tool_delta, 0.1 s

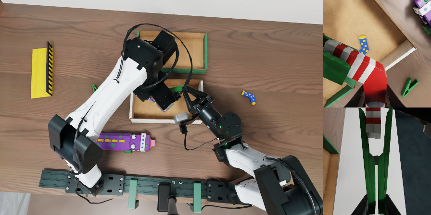R 85 718 296, -64 -4 76, 1 -100 -4, 15. L -34 713 288, -1 100 6, -70 4 -71, 18. Camera 925, 1 95 31, 100 -1 0

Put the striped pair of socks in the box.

R502499500500501501485 L500500500500500500482
